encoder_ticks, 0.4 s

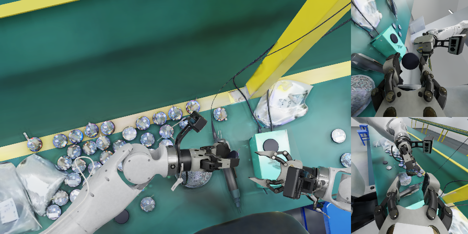R joints -29 5 -23 -124 -58 -3 -39, 242 -173 225, 48 86 -17, 88 -46 13, 60. L joints 50 -64 -23 -90 -12 -19 -40, 275 -125 199, -17 -96 -20, -44 -10 89, 46. Camera 235 35 1176, 18 -5 -98, -24 -97 0
1714,2105,1783,636,1383,2018,1603,60,2620,1319,1784,1025,1907,1832,1597,46

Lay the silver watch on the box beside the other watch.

1691,2199,1767,689,1337,1954,1480,60,2562,1209,1837,1014,2092,1952,1572,30
